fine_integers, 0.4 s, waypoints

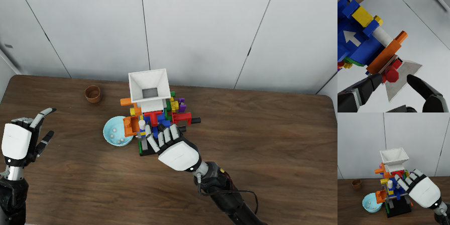R 403 8 292, 88 46 -8, -27 64 72, 36, tips -6 128 181, -7 183 178, -16 123 108, -30 128 112, -51 130 118. L 405 321 247, 67 -45 -59, 54 -24 80, 74, tips 53 114 170, 50 208 163, 39 129 100, 54 131 101, 76 130 103. Camera 102 -56 1005, 44 4 -90, 8 -100 0
40277,834,29227,2862,17245,9730,3649,-559,12809,18144,-667,18255,17769,-1621,12284,10850,-2980,12832,11211,-5100,12989,11810,40533,32057,24680,19239,11517,4800,7424,5346,11388,17019,4966,20830,16287,3942,12857,10033,5426,13080,10128,7602,13022,10297

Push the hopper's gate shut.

38930,21,29236,2868,17241,9611,4420,-528,12873,18130,-660,18181,17757,-1623,12285,10836,-2980,12832,11210,-5100,12989,11810,40531,32073,24693,19252,11508,4825,7860,5333,11447,17020,4954,20776,16299,3942,12856,10032,5426,13080,10128,7601,13022,10297
